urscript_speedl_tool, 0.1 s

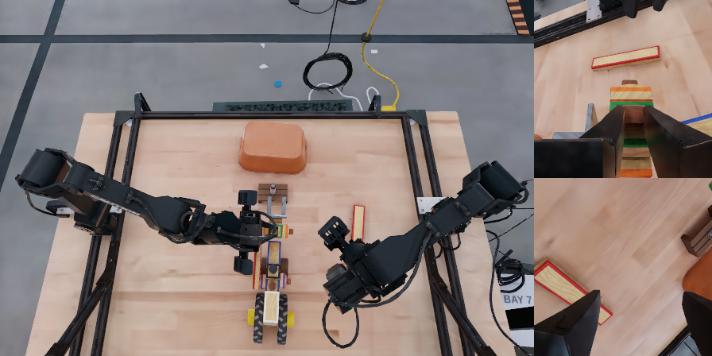R 160 857 208, -22 86 46, -66 -48 58, 53. L 2 835 235, 82 55 15, -6 34 -94, 13. Camera 1021, -1 91 41, 100 1 0

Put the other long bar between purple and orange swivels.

speedl(in_tool([-0.071, -0.132, 0.096, 0.43, -0.33, -1.24]), a=5) # right
rq_move(85) # right
speedl(in_tool([-0.063, -0.031, 0.042, -0.27, 0.04, -0.49]), a=5) # left
rq_move(255) # left
